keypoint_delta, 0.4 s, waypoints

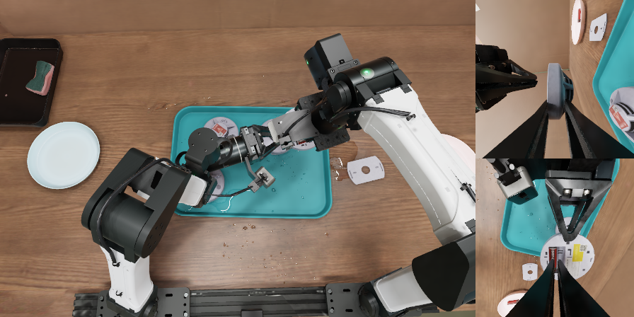R 135 622 270, -16 98 12, -33 -17 93, 7. L 90 664 283, 95 0 32, -4 99 12, 23. Camera 809, -1 94 33, 100 1 0

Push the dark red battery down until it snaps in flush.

R514490500510502508506498516 L499504498500480502499525508
